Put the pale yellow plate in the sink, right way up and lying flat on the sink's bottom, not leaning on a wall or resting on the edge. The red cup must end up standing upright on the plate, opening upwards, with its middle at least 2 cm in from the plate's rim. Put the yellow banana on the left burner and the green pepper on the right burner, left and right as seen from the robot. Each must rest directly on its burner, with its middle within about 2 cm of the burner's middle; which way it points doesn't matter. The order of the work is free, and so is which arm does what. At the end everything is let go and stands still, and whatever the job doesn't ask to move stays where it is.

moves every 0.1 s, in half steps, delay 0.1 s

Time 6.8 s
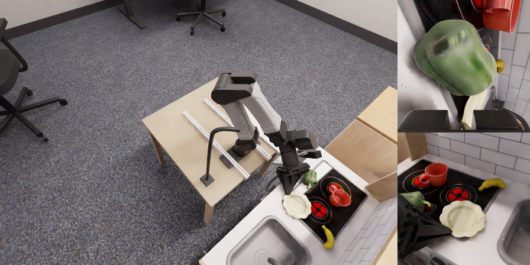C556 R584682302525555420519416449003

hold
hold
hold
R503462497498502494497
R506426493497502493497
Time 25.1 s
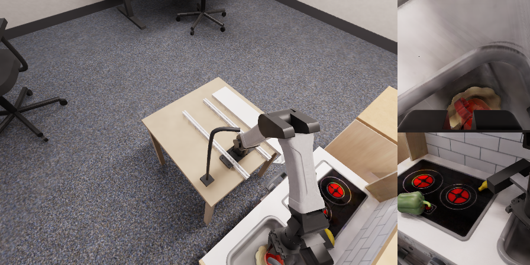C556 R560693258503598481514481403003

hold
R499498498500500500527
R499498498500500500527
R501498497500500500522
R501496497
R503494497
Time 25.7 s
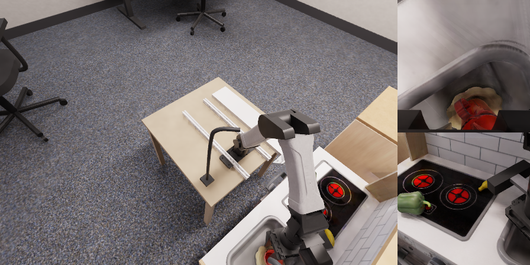C556 R559693258502598481514481403031

R503494497
R503496497
R519458504495498498500
R534424511492496497500
R534416528491504493500
R534414534485514489500
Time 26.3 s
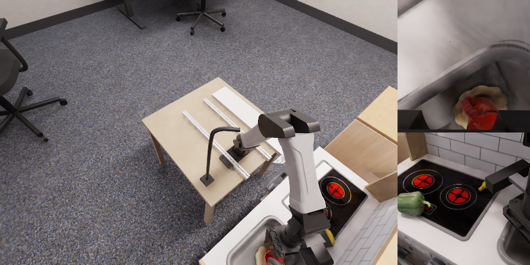C556 R560691261502599485514485402030

R534428534482526481500
R532450539484536476500
R536470544487540473506
R544478541487542471506
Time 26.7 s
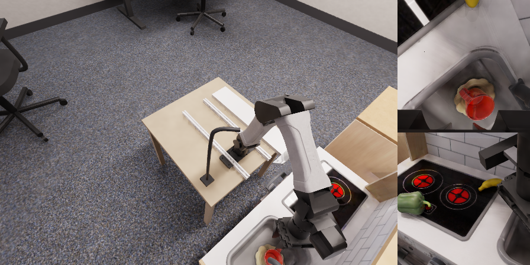C556 R563680263505597474499474403031

R553478538486542469506
R555476537485542467500
R556478534485542467500
R553480533488542468500
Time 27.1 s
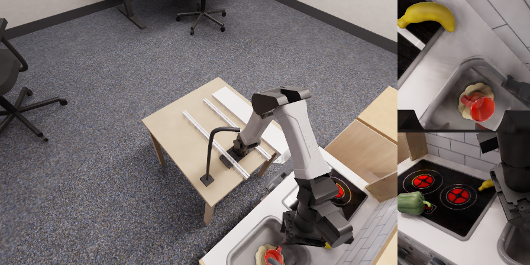C556 R569677266511593464475467409038

R554484531488544468506
R552486529488544468506
R549486528487544471505
R547486527487546471500
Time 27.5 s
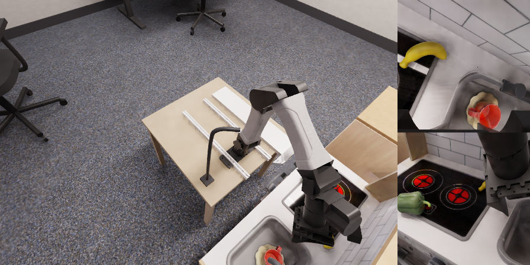C556 R578675268516587454452466419044

R545486523487546471500
R543486524487546471500
R542488520487546471505
R542488520485546472505
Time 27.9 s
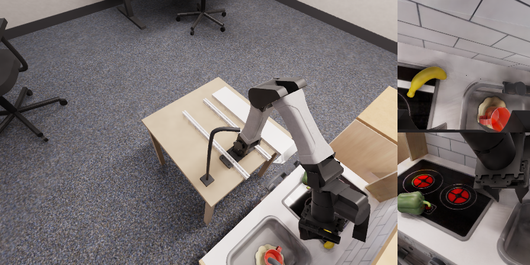C556 R586674269517581444431469435046

R541488518485548472500
R539490519486548473500
R539486513485548472500
R535488508485550472500
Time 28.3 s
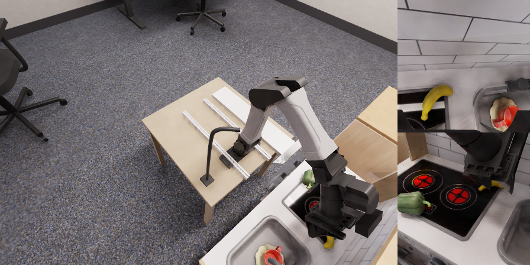C556 R594673269513574434415474454050

R538494509485548472500
R542500510486546473500
R532508511491534482500
R527506509492528484500
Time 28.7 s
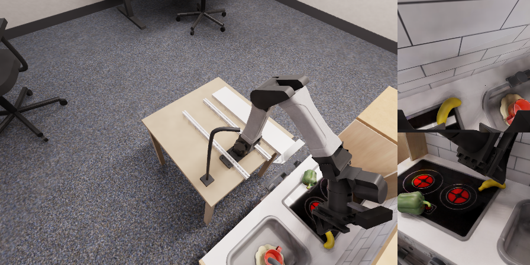C556 R601671270507567426404484476050

R527496503490522485500
R530490501490518485500
R530492501493516488500
R530488499493514488500
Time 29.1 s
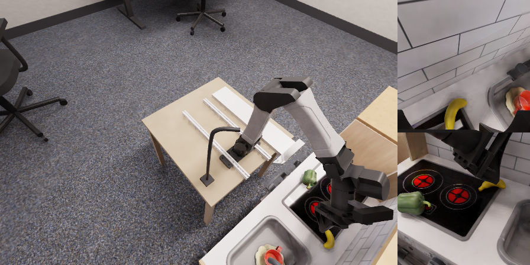C556 R604672270502564423401489488050

R530484499491510488500
R522492500491514488500
R518502497491518488500
R518506495491522486500
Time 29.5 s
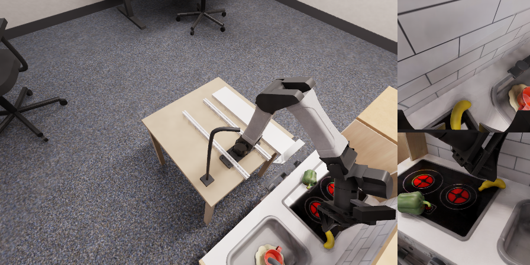C556 R606672270499561421400493496050

R515500499494516490500
R515494499495508491500
R515488499495502493500
R515490501
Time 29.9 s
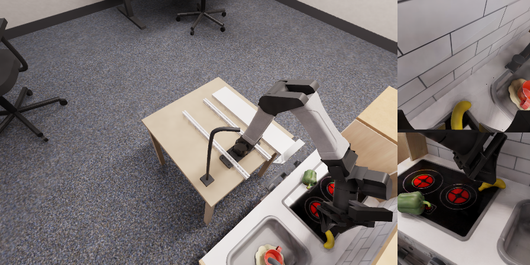C556 R606674270494560420400496504050

R515490501
R515490501
R513490501
R510494503
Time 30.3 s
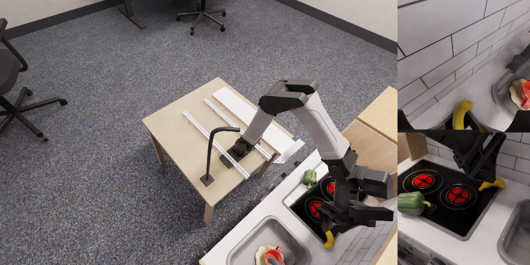C556 R607673269495559420400497504050

R504496500
hold
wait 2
R493520494501502502500
R488536490501504504500
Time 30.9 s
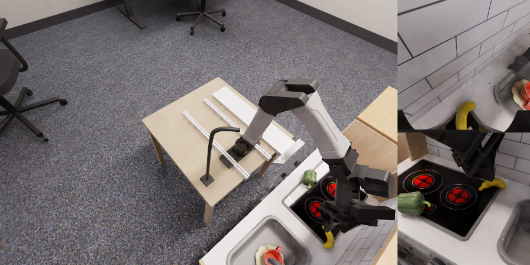C556 R608672269496558419400499504050

R481552490505506507500
R473560497508506510500
R473558497507504508500
R471552498507504508500
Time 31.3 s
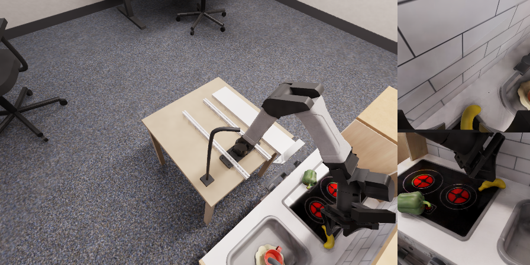C556 R610675267497557418400500504050

R468554499508504510500
R467554502510504509500
R468548506510502509500
R474540506507502508500
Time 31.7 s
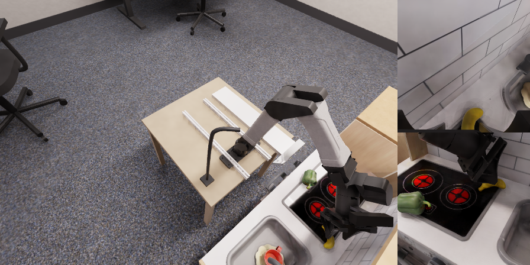C556 R610678265496557418400500505050

R482534505507500506500
R487532505504498505500
R485530506507498506500
R480532510507498508500
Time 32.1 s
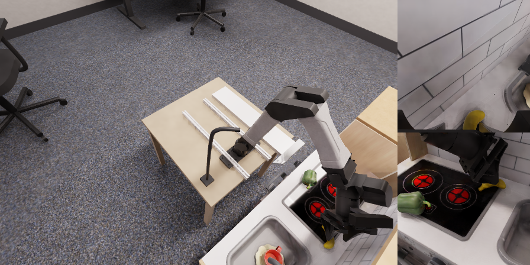C556 R611678264496556417400502506050

R479534512510498509500
R477534513510498509500
R477534513510498509500
R477534513510498509500
R478532510507498508500
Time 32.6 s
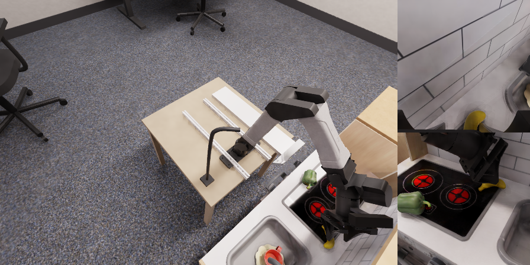C556 R611679264496556417400502506050

R483524506507500506500
R493512503
hold
hold
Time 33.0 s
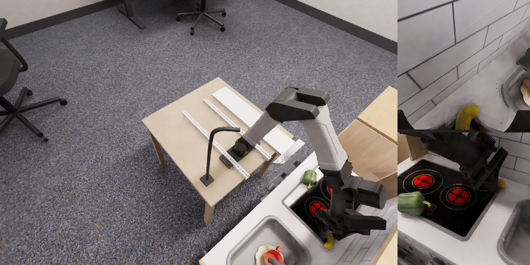C556 R608683266495559419400498505050

hold
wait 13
R498500494500500500480
R496504491500500500480
R495504491500500500462
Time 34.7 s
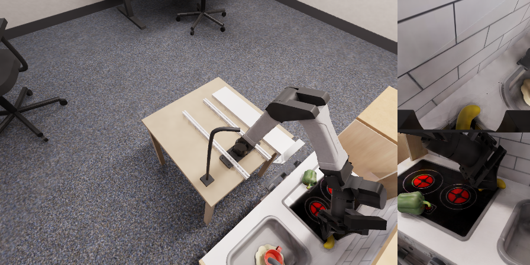C556 R609683266495559419400499505030

R495504493499502503477
R496506495499500503481
R496504495499500503483
R496504495499500503483
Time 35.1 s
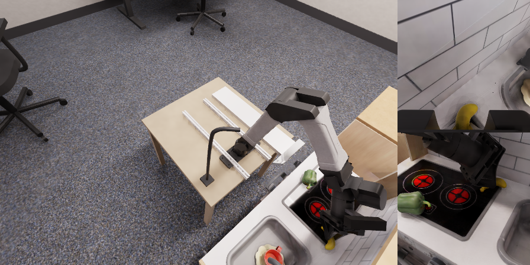C556 R608683265495559419400499505017

R496504495499500503483
R513464506497498499490
R528424517494496496490
R534420543493502492490
R539420562488512485490
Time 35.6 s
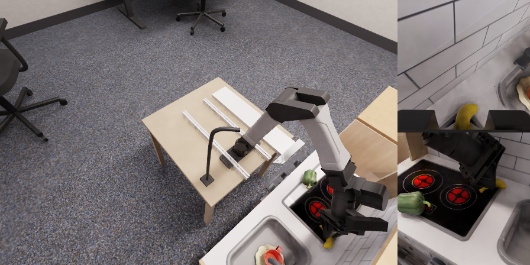C556 R608682267493562422400494505017

R539426569485518482490
R536444567485524482490
R536460566485528482490
R538470567485530482490
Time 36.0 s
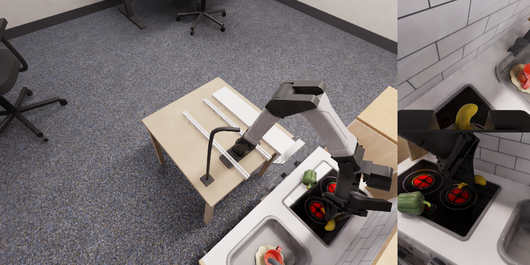C556 R611678280487562423401490508017

R536474544484526480490
R544486543484524480490
R547492551487524482490
R561494564487524482490
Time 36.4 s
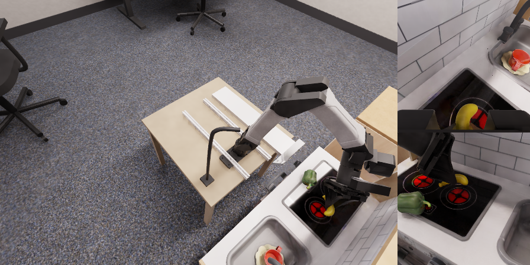C556 R614677290479560423402489519017

R555490543487520477490
R562490532486516473490
R558488529488510479490
R557492532490506485490
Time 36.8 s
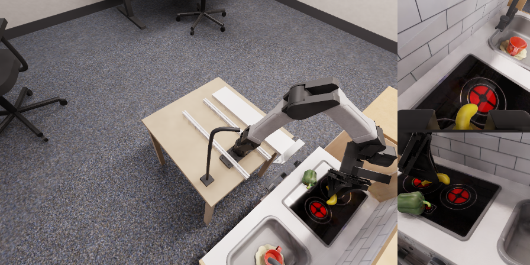C556 R621678298475559424404492526017

R556496534492504486490
R547494529492504486490
R535492519492504486490
R526498512493504488490
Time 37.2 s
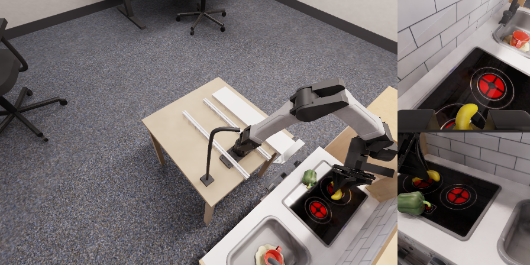C556 R628679303475559423404494527017

R518502508495502491490
R514506508495502493490
R514506508495502493490
R514508508495502493490
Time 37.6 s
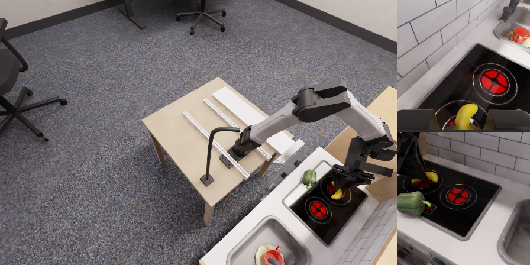C556 R629681304474559423404496529017

R514510510496500495490
R512506510496500495490
R512502510496500495490
R512502510498500494490
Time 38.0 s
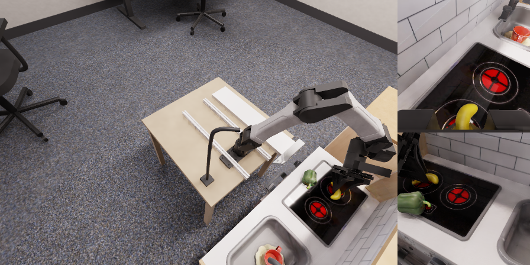C556 R629683304473558423405495530017

R512502510500500494490
R512504510500500494490
R511504511
R511502511
R508504510
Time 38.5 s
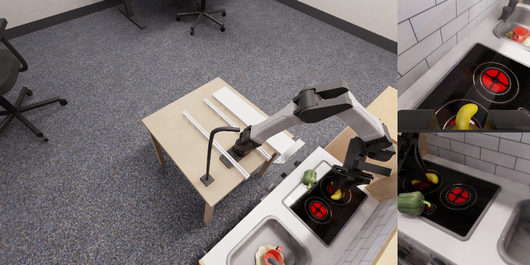C556 R629682304474557422405497530017

R507504506
R503504503
R503504503
R503504503
R503502503
R501502504
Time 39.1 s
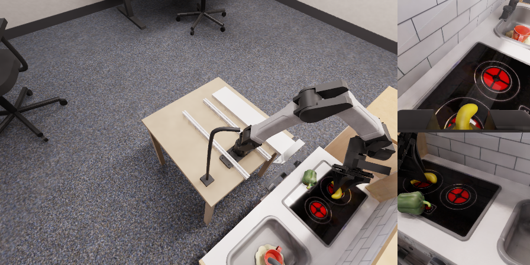C556 R630682304474557422405498530017

hold
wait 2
R499502503502500499518
R499502503500500500518
R498502501500500500517
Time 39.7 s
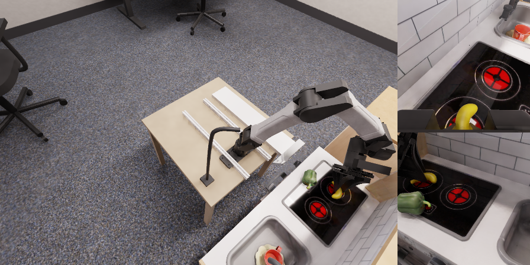C556 R630683305474557422405498530026

hold
hold
hold
R511470517499498498512
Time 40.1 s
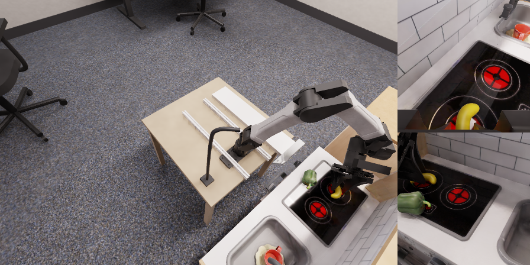C556 R630683305475557422405498530034

R524436534498496494512
R517404549506500483517
R501384549511504472509
R459402526517512472519
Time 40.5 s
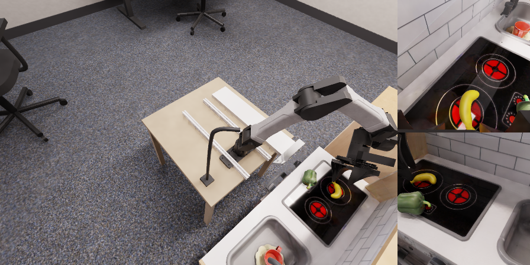C556 R633678313476562425404497528055

R435414510516516470511
R411436502515516477506
R414464494511514489500
R418478493511512489505
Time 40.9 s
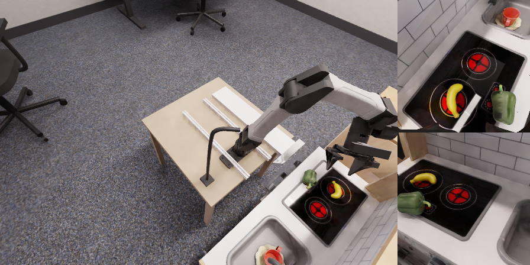C556 R625668318481573435406506534069

R423480495510510486505
R422476498510508486500
R431474494506506487500
R442478494505504492500
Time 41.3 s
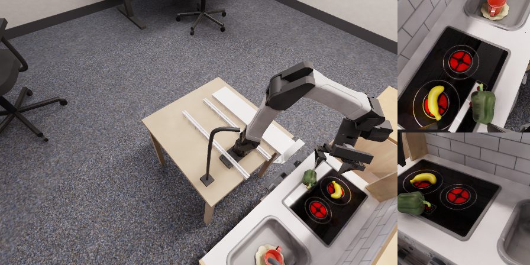C556 R616667319484581443409510540074

R451484491
R456488491499500498500
R458488490499500496500
R455488489499500496500
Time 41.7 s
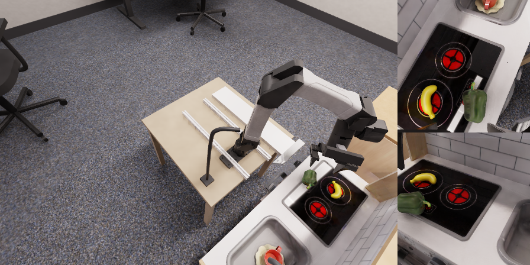C556 R612668321486584448410512542074

R456486487498500494500
R456488487499500496500
R455490489499500496500
R460490490
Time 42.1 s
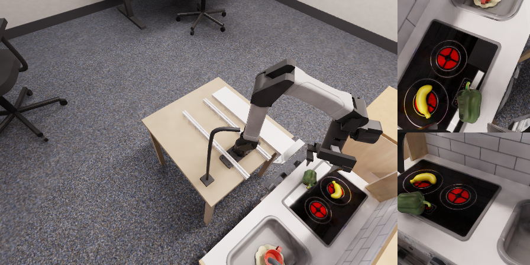C556 R610668321490587451411514543074

R465488488494500502500
R471486485493500503500
R472486483491500504500
R471486481491500504500
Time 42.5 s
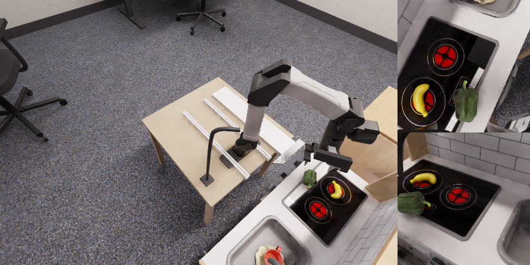C556 R609668322491588453411515544074

R471486481491500504500
R475488484491500504500
R482492487491500504500
R486496490495500504500
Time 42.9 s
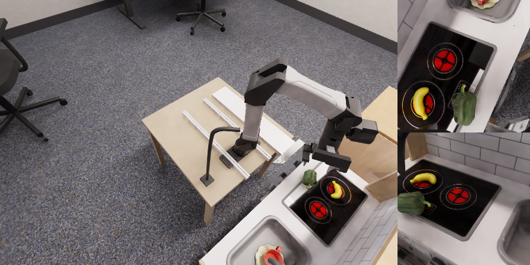C556 R607667321492587451411516543074

R492500495
R495500498
hold
hold
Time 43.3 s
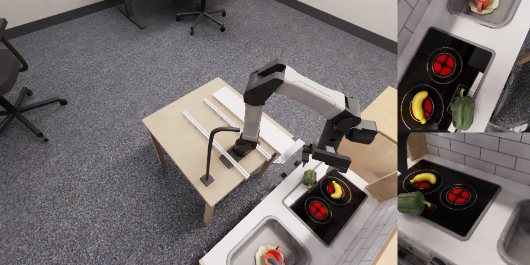C556 R605667320491586449411515543074

hold
R498526494500502500500
R495546487501502502500
R494556483
R496550484501502504500
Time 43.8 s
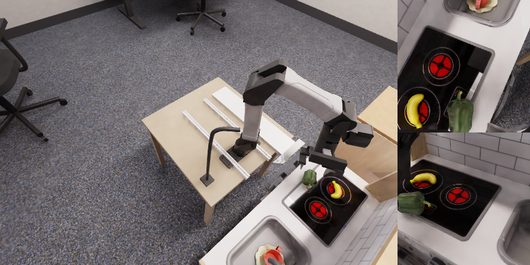C556 R604671318490586449411516544074

R498542488
R502530493
R502530495504500505500
R506532493
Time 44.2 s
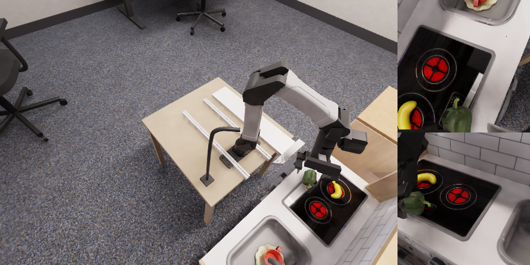C556 R603675317489586449412516544074

R506534493
R505534496
R504528499
R510522498503498501500
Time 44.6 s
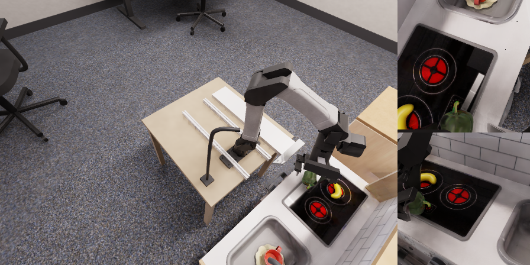C556 R603678316489585449412515545074

R518518497502496499500
R518516497
R511516500
R509516501
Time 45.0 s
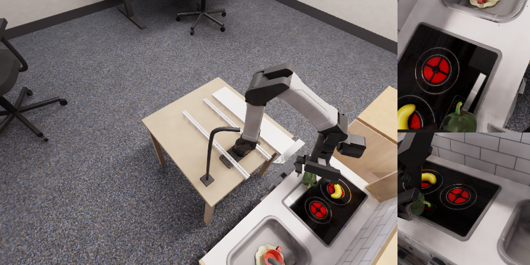C556 R605679315490585449412516544074

R509514501
R509514501
R509514501
R507512502
